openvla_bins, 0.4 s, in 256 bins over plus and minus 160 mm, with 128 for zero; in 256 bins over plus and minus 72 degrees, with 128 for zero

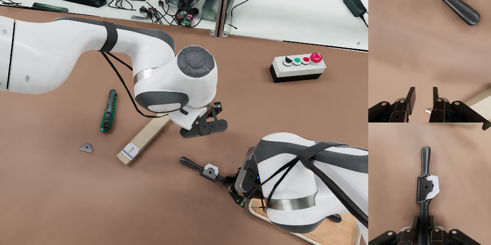R 137 181 755, -51 15 85, 44 -80 41, 19. L 49 -10 800, 8 30 95, -98 19 3, 30. Camera 771, 0 -46 -89

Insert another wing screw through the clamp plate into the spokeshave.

128 128 128 128 128 128 0 119 93 167 113 113 108 89
